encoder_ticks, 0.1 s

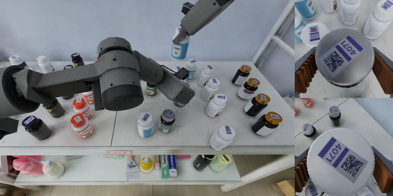R joints 44 92 -20 115 83 -24, 613 -102 254, 36 44 -82, 78 -63 1, 50. L joints -34 101 -67 -86 52 -29, 514 -114 122, 41 -58 -70, -82 -57 0, 49. Base. Head 0 49. Camera 185 1 453, 66 0 -75, 1 -100 0
2549,3100,1818,3360,2989,1779,50,1665,3192,1290,1073,2644,1717,49,0,0,2048,2048,2603

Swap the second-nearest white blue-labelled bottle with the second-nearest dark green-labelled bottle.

2549,3093,1813,3360,2988,1779,36,1678,3212,1311,1075,2638,1731,37,0,0,2048,2048,2602
